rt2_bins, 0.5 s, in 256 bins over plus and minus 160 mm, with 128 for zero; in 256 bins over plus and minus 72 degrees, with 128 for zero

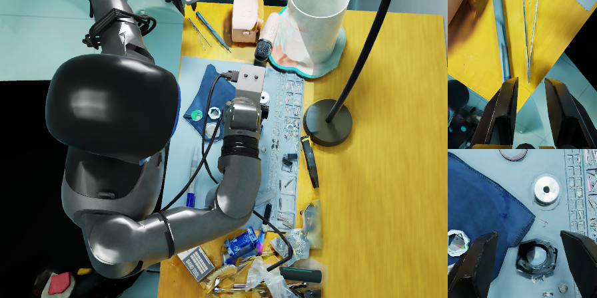R 199 178 54, 12 44 -89, 99 -14 6, 53. L 45 417 50, 20 -29 -94, -82 -57 0, 22. Camera 165 -155 915, -2 27 -96, 100 6 0

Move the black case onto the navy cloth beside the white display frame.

0 136 100 119 120 134 111 86 128 128 128 128 128 128 183
